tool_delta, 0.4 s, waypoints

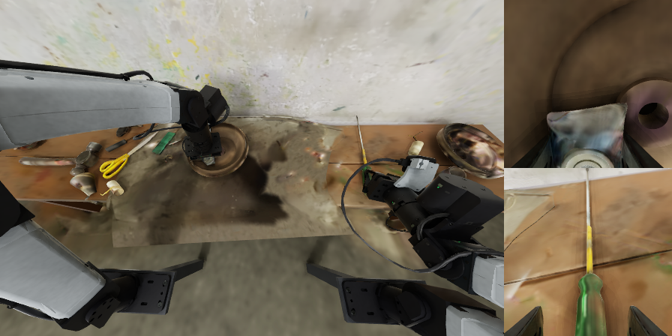R 373 389 183, 22 49 84, 97 0 -25, 57. L -162 415 275, -15 97 17, 97 11 24, 45. Camera 451, -1 88 47, 100 2 0

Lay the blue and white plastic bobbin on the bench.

R500500500500500500499 L505496458501499499455
